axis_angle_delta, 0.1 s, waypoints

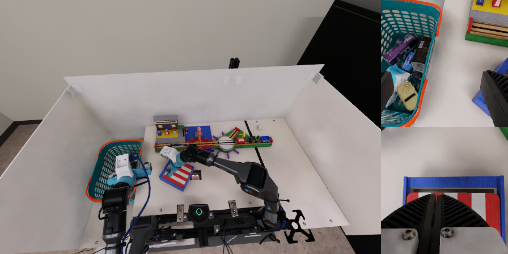R 257 180 108, 14 49 -86, 87 -47 -13, 0. L 213 326 225, 70 12 -71, 17 -99 1, 89. Camera -68 77 866, 62 -3 -79, -7 -100 -1

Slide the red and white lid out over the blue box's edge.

right position: 1.4 2.5 1.8; rotation: -0.42 -0.25 -0.88 0.6
left position: -0.1 0.0 0.0; rotation: 0.07 0.99 -0.15 0.9; gripper: 9.0
